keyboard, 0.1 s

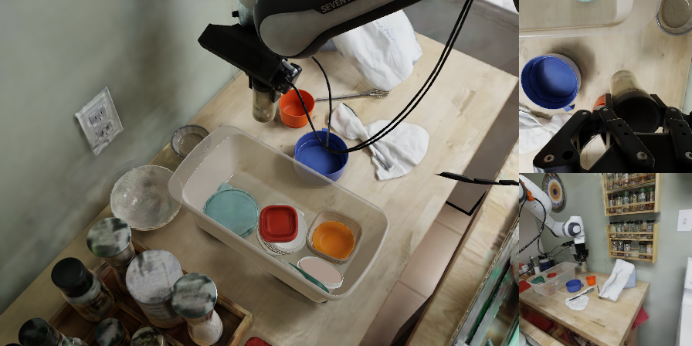R 12 718 626, 0 100 0, -78 0 63, 48. Camera 869, 0 85 52, 100 0 0

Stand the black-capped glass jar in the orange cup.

> d11 w8 x40
